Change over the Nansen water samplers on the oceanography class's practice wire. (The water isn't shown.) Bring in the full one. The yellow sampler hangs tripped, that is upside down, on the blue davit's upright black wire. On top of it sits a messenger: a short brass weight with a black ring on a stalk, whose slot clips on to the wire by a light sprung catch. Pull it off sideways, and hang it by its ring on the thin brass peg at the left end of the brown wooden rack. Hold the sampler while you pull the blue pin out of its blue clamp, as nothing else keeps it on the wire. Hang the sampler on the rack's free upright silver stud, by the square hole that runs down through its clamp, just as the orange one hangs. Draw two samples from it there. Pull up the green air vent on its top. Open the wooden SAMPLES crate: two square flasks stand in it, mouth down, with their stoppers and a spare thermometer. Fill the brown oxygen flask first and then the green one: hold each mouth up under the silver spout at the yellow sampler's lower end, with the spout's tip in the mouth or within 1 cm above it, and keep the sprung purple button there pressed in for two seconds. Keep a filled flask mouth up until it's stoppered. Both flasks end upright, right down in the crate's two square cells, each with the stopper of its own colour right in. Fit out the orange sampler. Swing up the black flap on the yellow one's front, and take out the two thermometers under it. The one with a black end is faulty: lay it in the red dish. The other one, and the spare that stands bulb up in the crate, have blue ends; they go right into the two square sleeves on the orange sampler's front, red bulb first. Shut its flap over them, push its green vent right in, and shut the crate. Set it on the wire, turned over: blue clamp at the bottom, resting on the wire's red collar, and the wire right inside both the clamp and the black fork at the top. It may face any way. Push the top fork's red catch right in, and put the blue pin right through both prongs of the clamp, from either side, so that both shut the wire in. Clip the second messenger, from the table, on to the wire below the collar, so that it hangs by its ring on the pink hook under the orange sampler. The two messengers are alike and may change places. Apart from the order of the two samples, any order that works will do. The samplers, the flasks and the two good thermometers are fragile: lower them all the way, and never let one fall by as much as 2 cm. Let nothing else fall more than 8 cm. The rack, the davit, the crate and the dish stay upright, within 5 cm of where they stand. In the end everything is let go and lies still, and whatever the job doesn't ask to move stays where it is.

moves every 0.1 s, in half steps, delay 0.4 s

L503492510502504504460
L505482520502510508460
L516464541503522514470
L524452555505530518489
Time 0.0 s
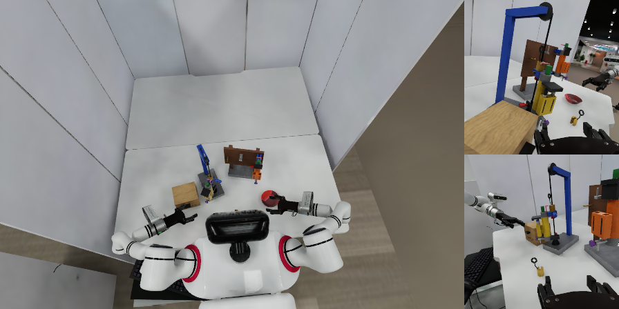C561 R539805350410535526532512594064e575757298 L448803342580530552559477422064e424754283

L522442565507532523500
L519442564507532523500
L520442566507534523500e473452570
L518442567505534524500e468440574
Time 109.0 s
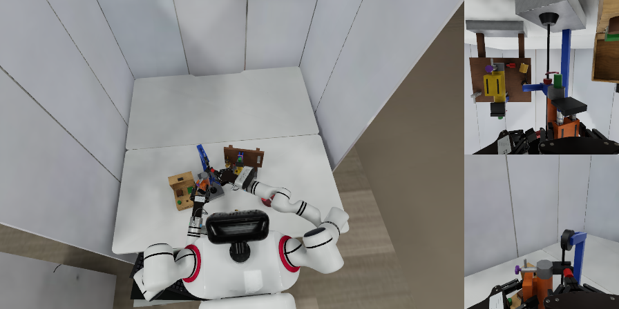C561 R475766375418529549551502586002e592746307 L460778364514481597401501515048e423754259

R536538482498498496507 L494502479500502500500
R534550474498496496500 L492502471500506500500
R542562472499496494500 L489504465498506501500
R527534486 L492504479
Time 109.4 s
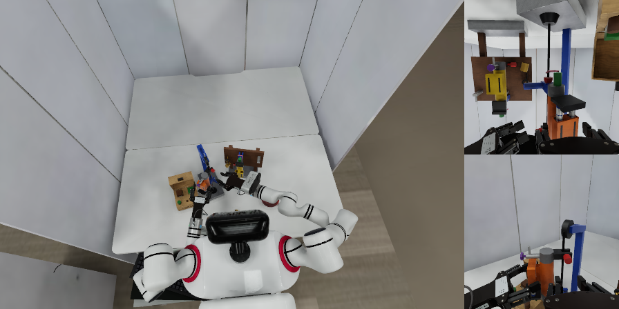C561 R483771369417530546549502587037e599742304 L460777362515480597401501515062e422753257

R525534487498496496500 L492504479500510500500
R528546477498494496500 L490502471500518500500
R541562475499494494500 L486504467499520503500
R522532486 L490502480499512503500
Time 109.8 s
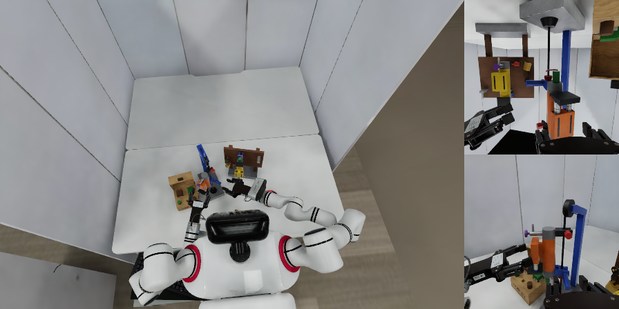C561 R489780364416533544547501589038e604737304 L459777357519480596402501520062e418751256

R521532487501498497500 L494502488501508502500
R522546478501496497500 L497500486500510500500
R534566469499494494500 L494502483500510500500
R528558472500494496500e497496513 L495502489500506500500e495494491
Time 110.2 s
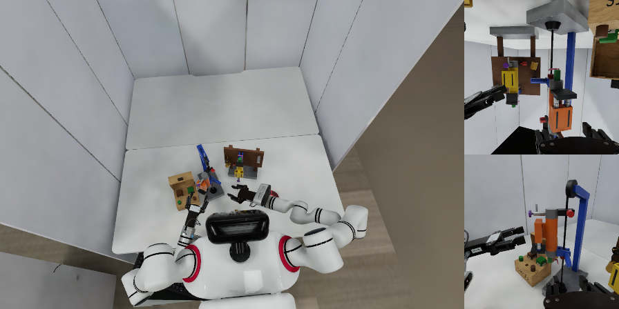C561 R494789361416536541544501590038e606734305 L457778352529481594404500529062e413749256

R525558474500494496500 L498502496e504498489
R523558475498496496500 L497504499
R520560472498494496500 L500504500
R517562471498494496500
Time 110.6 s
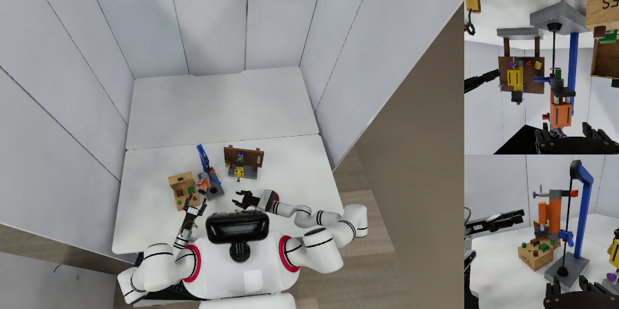C561 R500802354416539537540499592038e606734306 L457777349535480592407501535062e411747256

R516558474501494497500e484530481
R506534481e490526476
R503534480501496497500
R501534484
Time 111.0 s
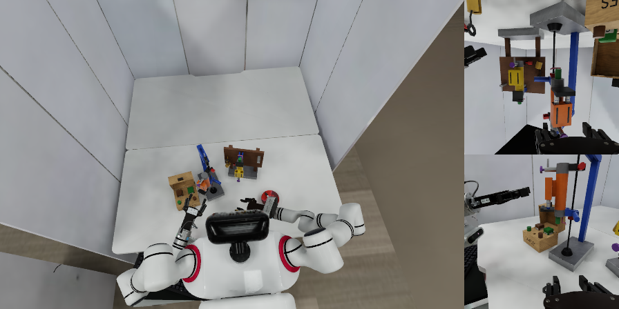C561 R505815350416542534537499593038e604737306 L457777349535480592406501535062e411747255

R503536483
R499526485498498501500
R500522487497496499500
R500514491e494512488
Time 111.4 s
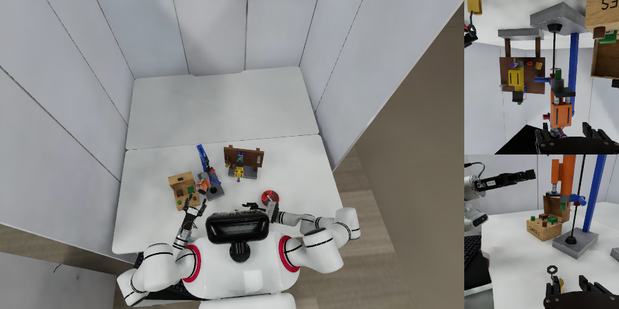C561 R507822347416543533535498594038e601740305 L457778349534480592406501535062e411747255

R492508497e495512485
R491512496
R490508498
R490506503
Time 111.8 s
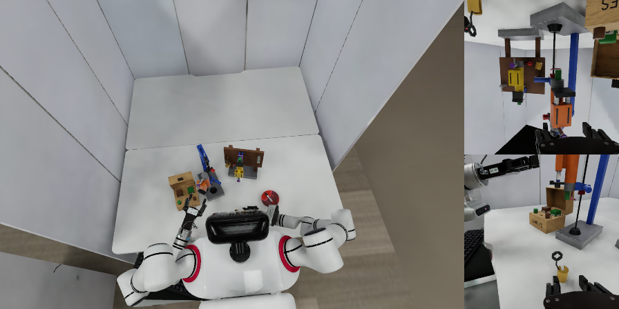C561 R507826346415543531534499594038e598743304 L457778349534480592406501535062e411747255

R490506503
R490506503
R492504502
R496502500
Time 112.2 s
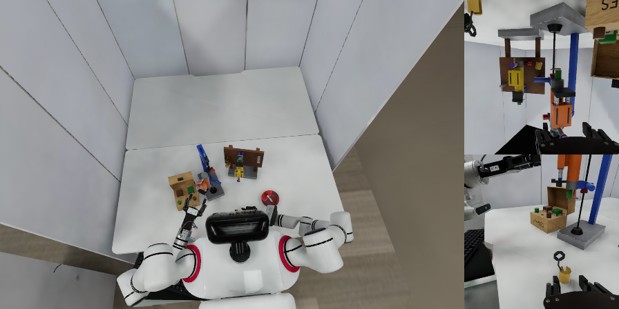C561 R505827345415544531534499594038e597745303 L457778349534480592406501535062e411747255

hold
hold
hold
R495504503 L500500500495504485500
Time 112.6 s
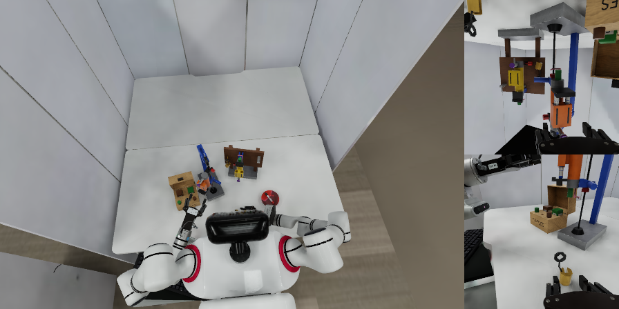C561 R504828346415543531533499594038e595746303 L457778349534480592406501535062e411747255

R488506504 L500500500488508468500
R479508506 L500498500478514439500
R473512509 L498498501468518415500
R477508507 L498498501465520408500e496496500
R482502505 L498496501466520407500e498498496
R493502504501502502474 L501500497467520409500
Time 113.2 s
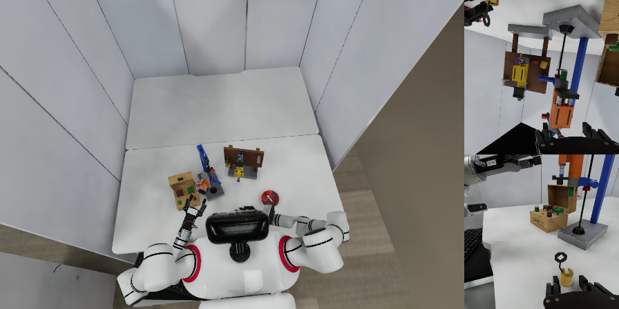C561 R502829347415544531533499594038e594747304 L457778349534480592413529539062e411747256

R496500502500502500473 L502498499466520407500
R499498498500500500482 L501494502466522405500
R502498499500500500490 L498496501466522407500e498498496
R503500501500500500490 L498496501466520407500e504500489
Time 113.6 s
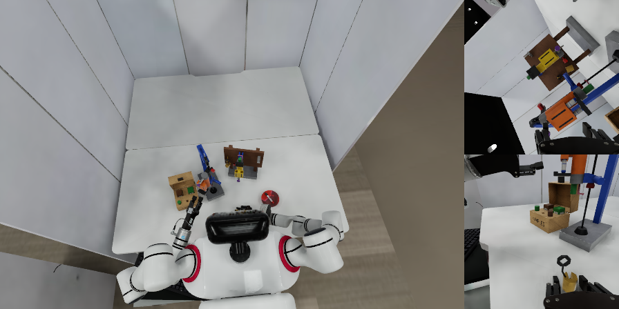C561 R499831348416544531534498594029e591748305 L457778349534481592462587532062e410747257

R500498500501500502490 L501502497465520408500
R500488500 L504500498466520405500
R497478499 L499496503466520407500e502500499
R488466517500504500490 L499496503466520407500e503500492
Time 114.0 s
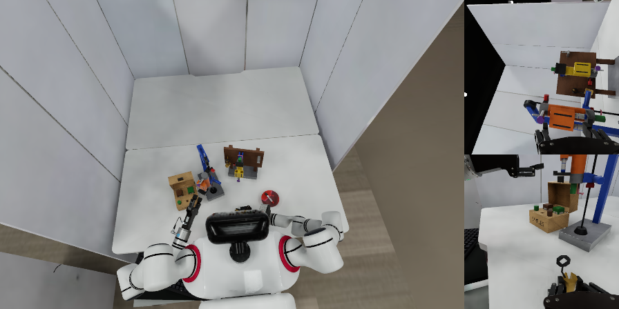C561 R499831348416544531534498594022e591748305 L457778349534481592542590503062e409747259

R480460532499508498490 L502500499464520406500
R466460544499510498490 L504500498474516430500
R463470550499510498490 L500496500485510456500
R456474551498510501490 L500498500487510462500e506502486
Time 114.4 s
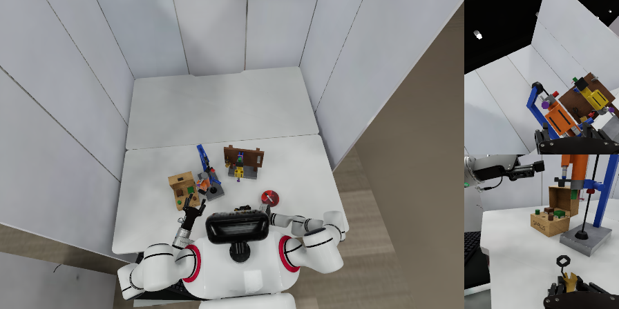C561 R497827349416543532534499594022e592747305 L456778349534480592586546478062e409747260

R451472549498508501490 L500496500494506479500e510502479
R450470548498510501490 L501502497
R454472546501510502490
R470484524
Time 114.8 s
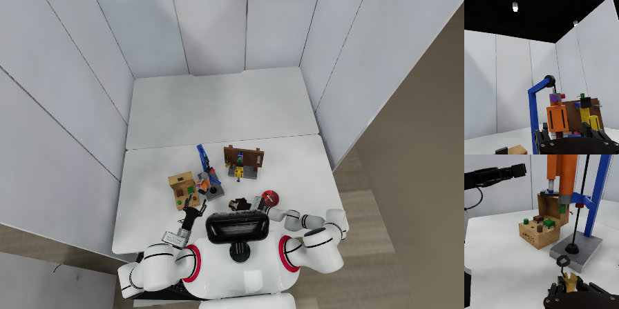C561 R489819360419544538542499591022e591747307 L456778350534480592594500465062e409747259

R474488520498504501490
R476488523 Le507502487
R473484523500504500490 Le509502487
R480490519
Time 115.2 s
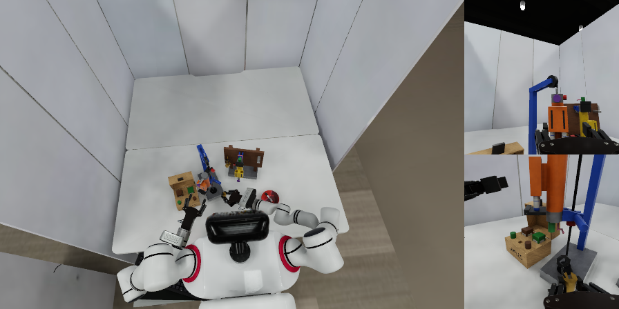C561 R482815367420543542547499588022e586748309 L456778349534480592594500465062e410747257

R484492513498502501490
R486494512
R490496512500502500490
R493496508
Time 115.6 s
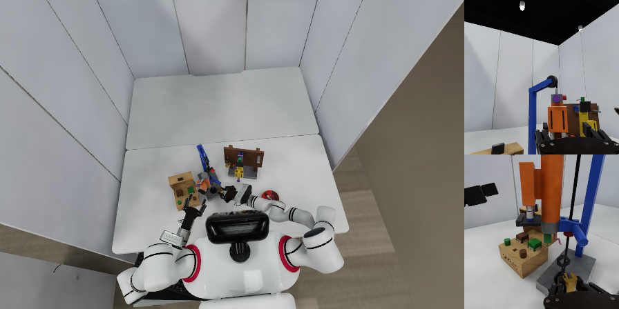C561 R477812372422544544549500587022e583749310 L457778349535481592594500465062e411747256

R492498506
R492500506
R489500505
R489498505
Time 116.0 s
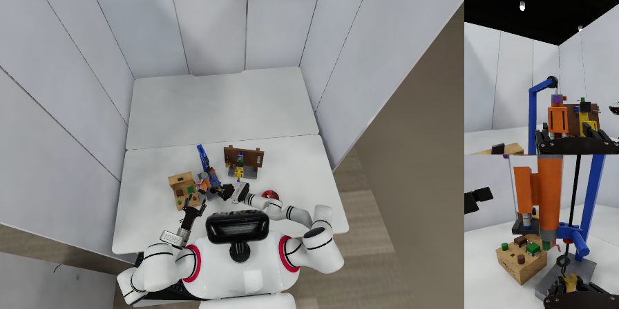C561 R476811373422544545550500587022e581749311 L457778349535480592594500465062e411747256

R493498504
R496500502
hold
hold
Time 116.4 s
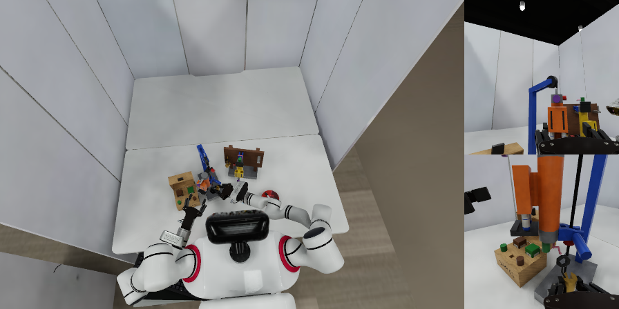C561 R474811374422544545550500587022e580750312 L457778349535480592594500465062e411747256

hold
hold
R496498502 L488510504495496498480
R493498504 L477518507492492497480
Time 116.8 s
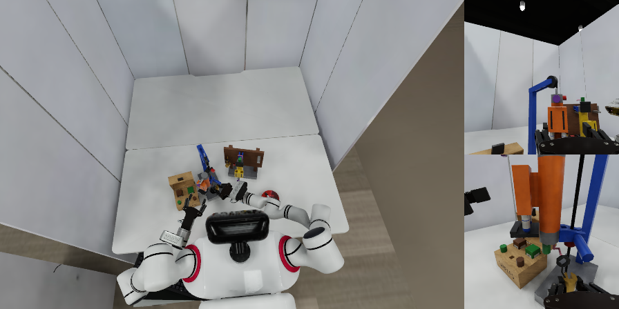C561 R474812374422544545550500587022e579750312 L457778349535480592594500465062e411747256

R490498507499500503490 L457534513487484496487
R488500508 L443544516482480496500
R489500505 L451540514482482496500
R487500502 L451538514483482497500
R488502504 L443544516480480497500
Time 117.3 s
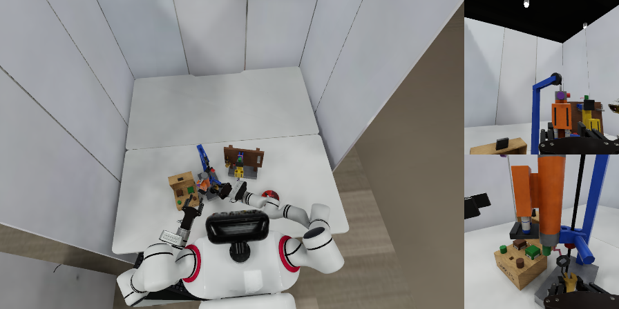C561 R473811376422544545550501586022e578750313 L451782351527486595596495472043e411747254

R489500505 L448538513483484497500
R488500506 L453540513479482499500
R487502509 L447548515472478498500
R488500506 L452550515470476497500
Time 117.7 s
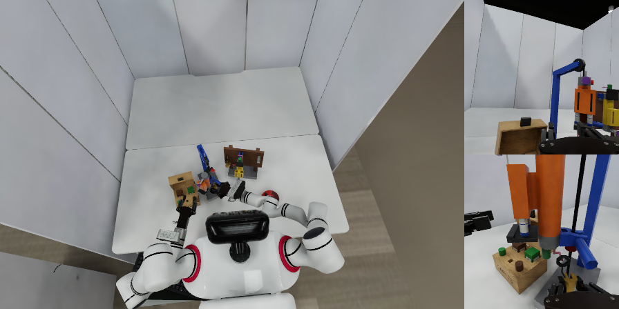C561 R471812376422544545550501587022e576749314 L442790354516497599598490484043e412746252

R489500505 L460548514469478500500e528500461
R495502503 L477544512467480501500e547506456
R497502499 L487540509467480501500
R497502499 L495538507466482499500
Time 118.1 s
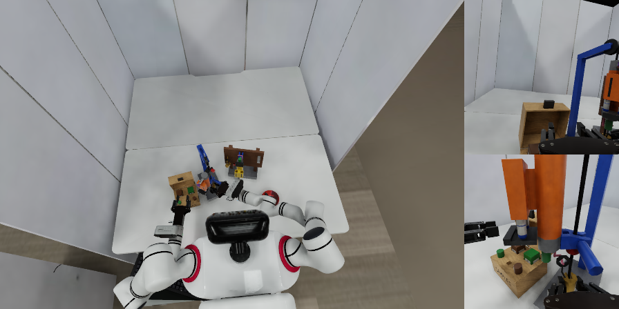C561 R468812378422543545550501587022e573749316 L432799358500516599599489502043e415746246

R499504498 L497538508468480498500
L501532511472480494500
L504526516478480491500e481518541
L500528513477484494500e440516555
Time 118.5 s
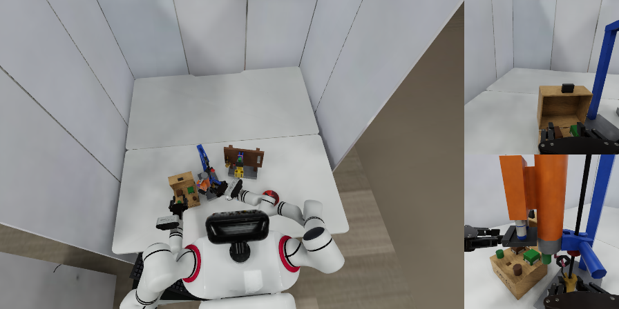C561 R468813378422544545550501586022e572749316 L428806360487536592599498515043e424748241

L504526512483494497500
L497512513
L498508510
L497508508e474500520
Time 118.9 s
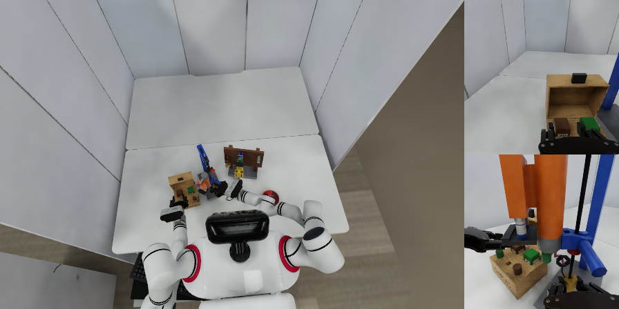C561 R468813378422543545550501586022e572749316 L427812362478551583596499527043e435752242

L498508510e471500522
L494506510
L496506509
L498504505
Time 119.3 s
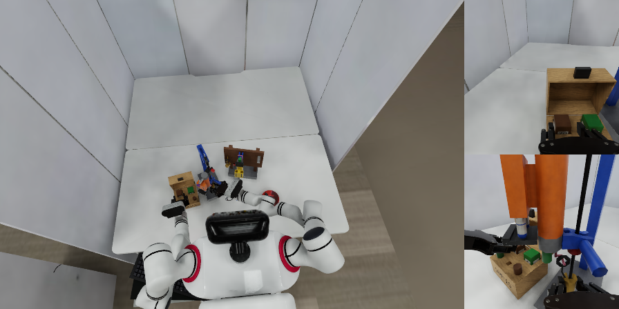C561 R468813378422543545550501587022e572749316 L427814365477553582596499528043e429753248

Le488500508
Le488498506
hold
hold
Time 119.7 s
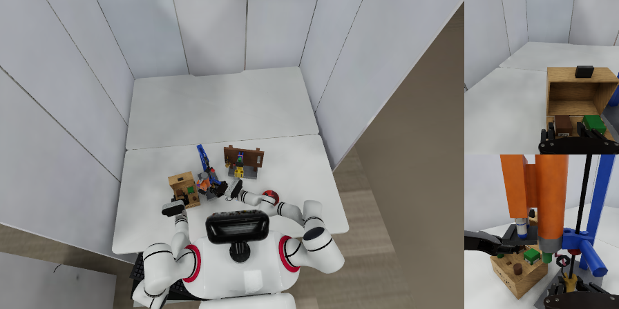C561 R468813378422543545550501587022e572749316 L426815366477553582596499528043e427753250

hold
hold
hold
R500500500500500500517 L498502501
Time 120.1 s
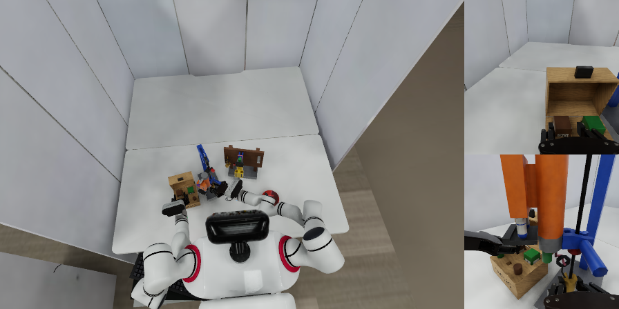C561 R468813378422543545550501587022e572749316 L426815366477553582596500527043e426753251

R500500500500500500517 L498502505
R507500496500500500514 L496506511
R515502495 L495510516e481502525
R533504486 L497512520e480502531
R546502476 L496510522
R545494460504500507512 L497508515
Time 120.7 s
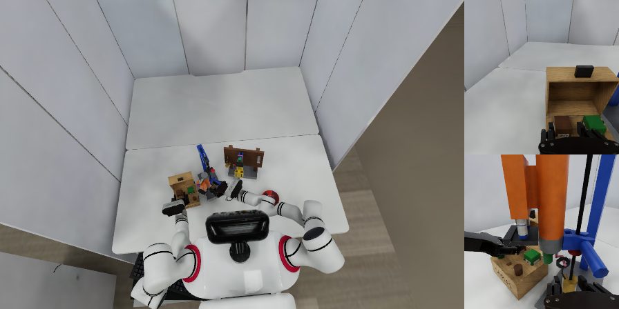C561 R468812377421543545550501587037e573749315 L426815367477553582596501527043e425753253

R538484447510500515512 L499506512
R528480445509500518508 L502504508
R527478446509500518500 L502502504499500498476e487498513
R525474443510498520500 L504500503499500498476e484496513
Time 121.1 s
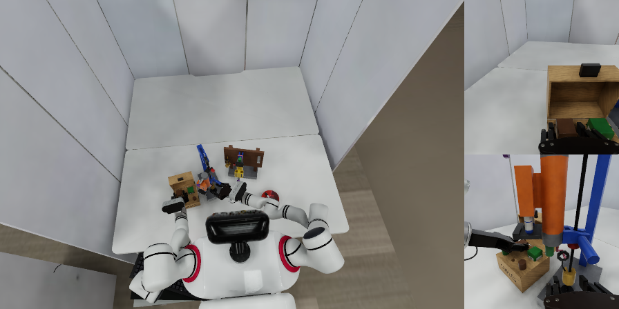C561 R474810370419538545549501587045e580751309 L425818370477553582596501527043e423754257

R524476441510498520500 L499498503500500500485
R526476444512500519500 L501498502500500500490
R526474440512500519500 L501498502500500500490
R523476439510498520500e508502476 L501498502502500499490
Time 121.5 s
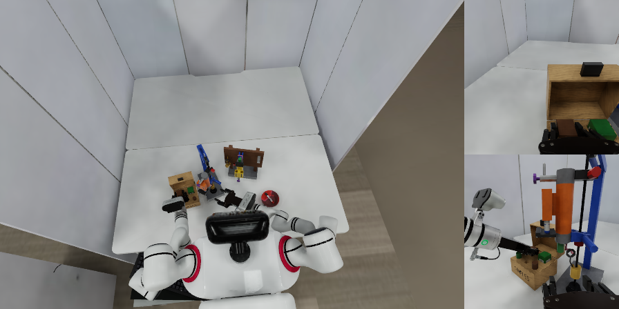C561 R478804358414522546547501588050e586753298 L425818371477553581596500527030e422753259

R520478447509498518500e503502485
R521476458508500516500 Le486496512
R511486474521500501500 L500494500e481494512
R504498489531500486500 L498488501
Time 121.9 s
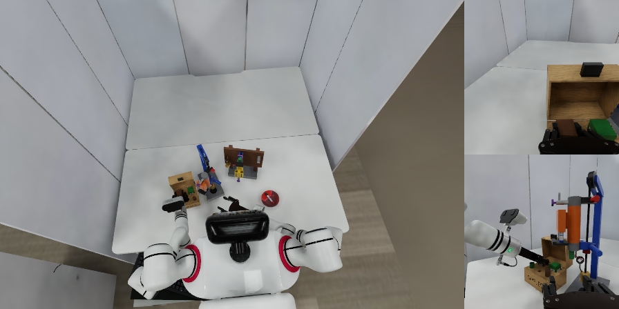C561 R482799347411508546546500589050e587754291 L425818371477553581596500527030e420753259

R503502501559500470500 L498478501
R502504499581500457500 L500468500
R500504500588500453500 L499456498
R500504500590500452500e499500503 L499450498
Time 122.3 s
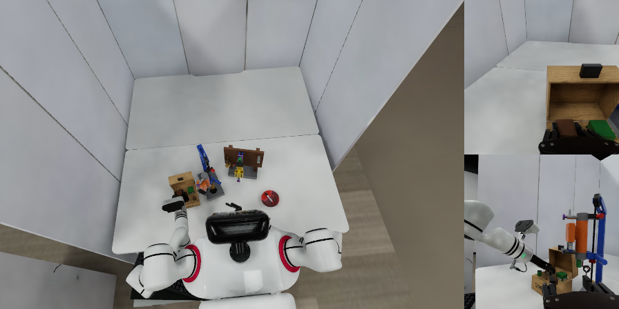C561 R484796341411499545545479587050e587755287 L425816371477553582596500527030e418752260

R502506499590502452500e501500506 L512456480498504496490
R504504503591502454500 L528462466499512494490
R504502503577500461500 L537476450501518493490
R499502498563500466500 L541488443501520493490
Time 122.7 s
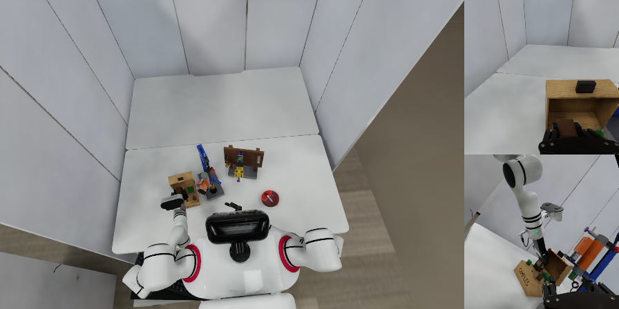C561 R484796341411500545529423557050e586755285 L425808372477552582596501526030e415750259

R500502500560500467500 L546492441500520491490
R500504500560500467500e503498505 L544490442500520491490e492464439
R501504502562502467500e503498510 L547490443501522493490e494462440
R503504505560502467500 L545492443501520493490
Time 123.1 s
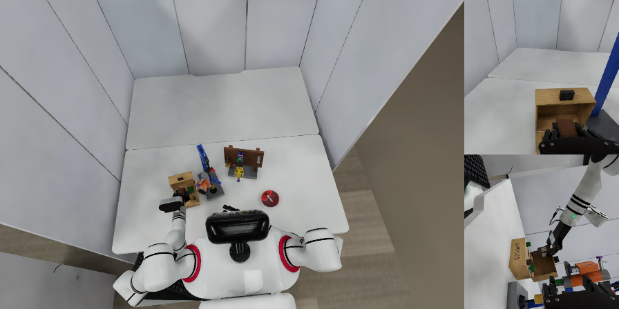C561 R485796341411499545501400501050e586756284 L433801364490552585599496514030e411745252

R504504503565500465500 L552492449498524492490
R502504499574500460500 L558490455497528490490
R500504500554500470500 L545492466498522492490
R501504502561500469500 L549494477495522491490
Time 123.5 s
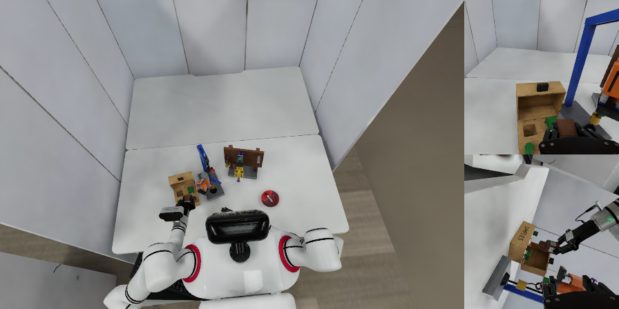C561 R484796341411500546478413457050e586756283 L444797354506550586600490499030e408739242

R501502502582500458500 L563492484493528490490
R501502502551500472500 L546494490496522493490
R501502502533502481500 L540496500495520494490
R503506501538502478500 L545498504492522493490
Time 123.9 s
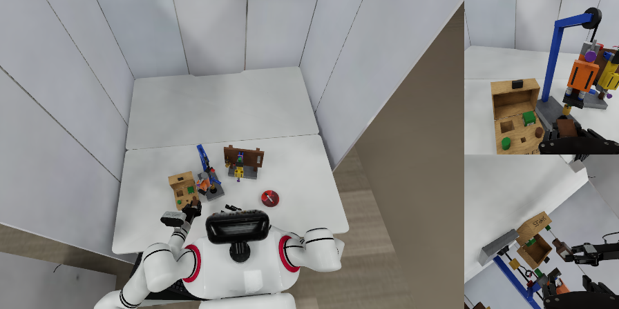C561 R485796341411500545458461418050e586756282 L456794348526550582596483479030e403732241

R503506501533500481500e505498511 L546494506495522494490
R492504506515500490500e502498521 L536498504495518494490
R487504513 L530500503493516495490
R486502512 L523500502496512496490
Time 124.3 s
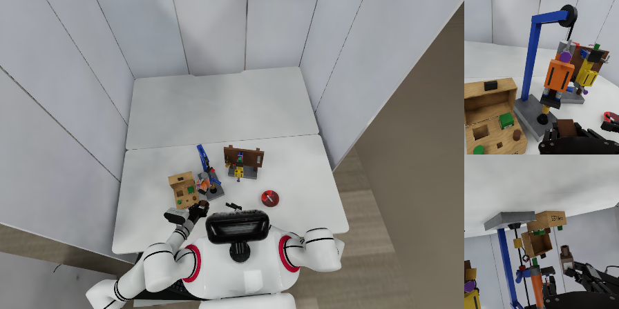C561 R484796341411500546454492411050e586756283 L465792348540551577592479467030e396730249

R490502507 L513502500497508499490e493496522
R491504509 L504506498
R489504510e497498529 L499506498
R489502510e498498535 L498506496
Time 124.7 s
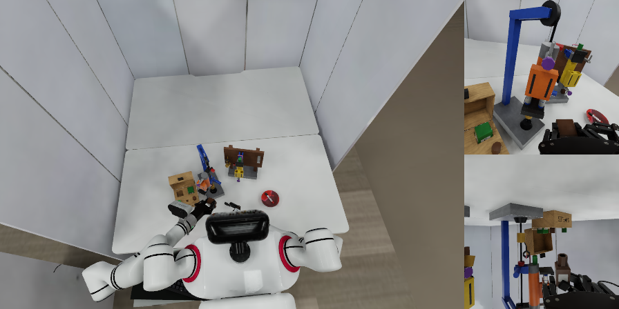C561 R482796342411500546454500411050e585756286 L472791349550551570586475456030e391728260

R494502510 L498506496
R496502509 L498506496
R492504506 L498506496
R490504507 L498506496
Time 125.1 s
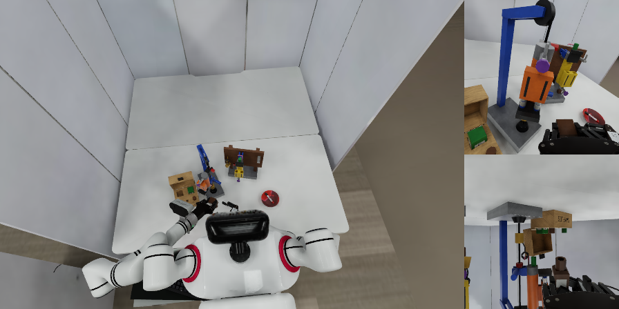C561 R480796343411500546454500411050e584756288 L472791350551551569586475455030e390727261

R495504507 L496504497
R498502505e498498514
R502504504e500498513
R502502504
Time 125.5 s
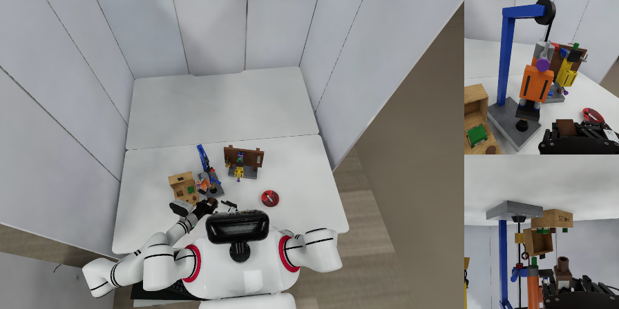C561 R478796344411500546454500411050e584756290 L472791349551551569586474456030e390727261

hold
hold
hold
hold
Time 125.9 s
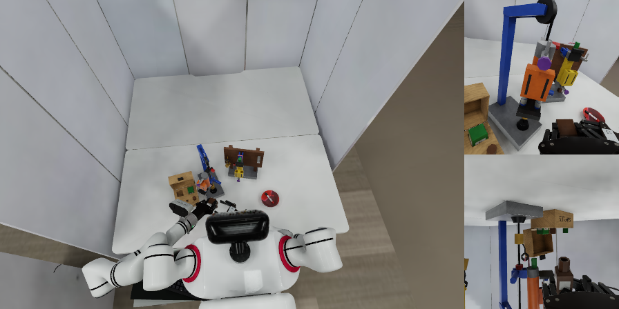C561 R478796345411500546454500411050e583756292 L472791349551551569586474456030e390727261

R497502504
R492502506
R477498512
R466496517
R466494517
R473496514
R486498507499500503469
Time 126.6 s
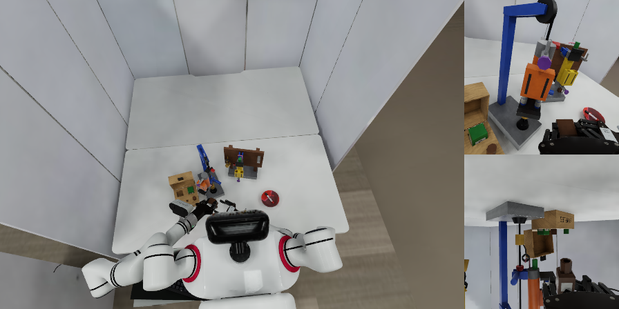C561 R475797346411501546454500411050e581756293 L472792349551551569586474456030e390727261

R495498503499500503469
R498496501500500500480
R498496501500500500490
R498496501501502502490
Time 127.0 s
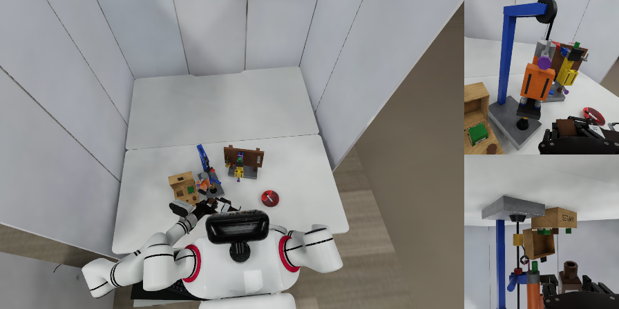C561 R471797349411500546454500411040e578757295 L472792349551551569586474456030e390727261

R498496501501502502491
R498496501
hold
L502500499499500498515
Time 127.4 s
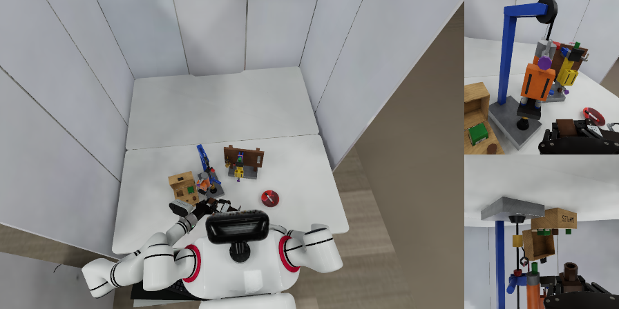C561 R471797349411501546454500411030e578757295 L472791349551551569586475456030e390727261

L502500499499500498515
L500500500500500500511
hold
hold
